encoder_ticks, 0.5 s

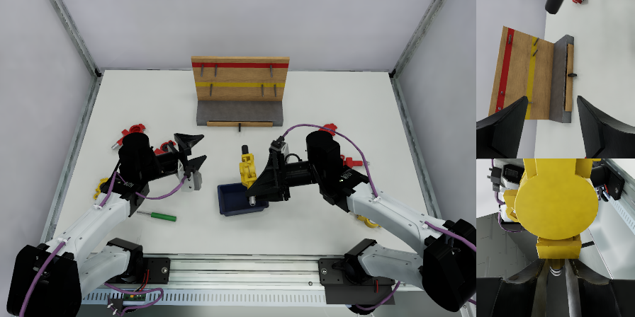R joints 35 65 36 7 -57 80, 136 -13 231, -6 98 -21, -14 -22 -96, 17. L joints -17 57 27 14 46 72, 281 116 197, 42 -88 -20, -53 -6 -85, 60. Camera -174 16 938, 50 0 -87, 1 -100 0
2446,2791,2456,2132,1405,2964,17,1857,2696,2356,2204,2576,2868,60

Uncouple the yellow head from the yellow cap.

2455,2777,2450,2287,1412,3051,0,1849,2815,2340,2545,2762,2917,60
